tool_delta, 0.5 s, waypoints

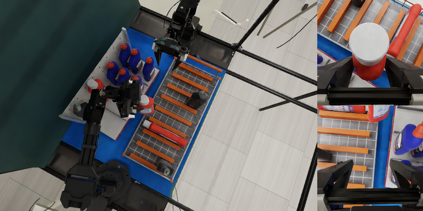R 35 715 336, -23 79 -56, -93 -1 37, 62. L -75 729 167, 63 78 1, 3 -1 -100, 44. Camera 1029, 0 98 21, 100 0 0

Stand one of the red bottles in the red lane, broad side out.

R500500500500500500501 L420471436548501443456
